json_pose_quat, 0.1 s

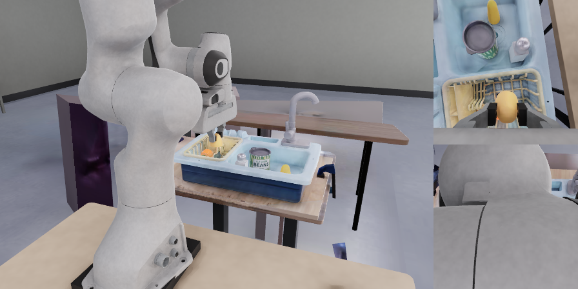R 363 4 130, -2 -1 -100, -99 13 1, 25. Camera -474 -352 467, 85 36 -37, 39 -92 -1
{"arm": {"position": [0.363, 0.004, 0.130], "rotation": [0.011, 0.659, -0.752, 0.000], "gripper": 0.025}}

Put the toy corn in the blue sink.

{"arm": {"position": [0.367, -0.017, 0.157], "rotation": [0.002, 0.725, -0.689, 0.000], "gripper": 0.021}}
